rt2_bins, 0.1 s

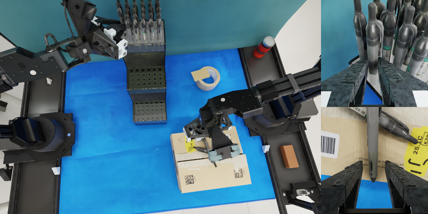R -82 -147 135, -25 -2 -97, -16 99 2, 26. L 233 89 365, 68 -65 -33, -69 -72 -1, 9. Camera -146 18 779, 29 -3 -96, -11 -99 0

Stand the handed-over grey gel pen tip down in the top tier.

0 128 128 128 128 128 128 131 128 128 128 128 128 128 255
